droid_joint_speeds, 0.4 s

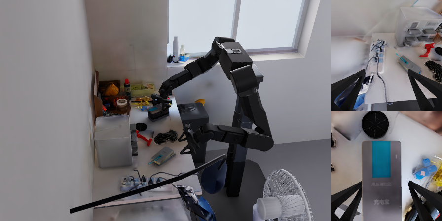R joints -12 45 35 -85 -43 8 49, 395 -313 68, 37 19 -91, 48 -88 2, 99. L joints -19 -15 14 124 21 -4 -52, 330 297 229, 83 -4 -56, -4 -100 1, 99. Camera 551 1565 1337, -9 -82 -56, -99 11 0

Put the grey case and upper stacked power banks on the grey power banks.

[-0.04, -0.06, 0.03, 0.11, 0.04, 0.03, -0.05, 0.00, 0.00, 0.00, 0.00, 0.00, 0.00, 0.00, 0.00, 0.01]
